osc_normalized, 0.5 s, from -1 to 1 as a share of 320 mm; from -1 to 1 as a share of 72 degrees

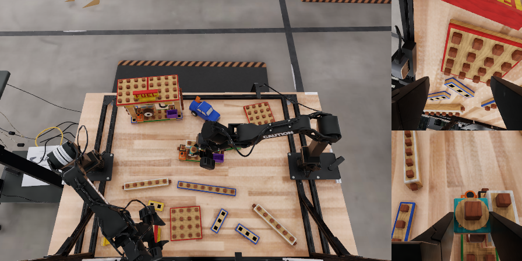R 34 16 143, 5 70 -72, 100 -8 -1, 31. L -277 134 110, 0 -57 -82, 95 26 -18, 55. Camera -296 6 1050, 42 1 -91, 0 -100 -1

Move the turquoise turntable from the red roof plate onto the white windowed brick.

[0.081, -0.026, 0.024, 0.007, 0.000, -0.011, 0.56, 0.000, 0.000, 0.000, 0.000, 0.000, 0.000, -0.37]
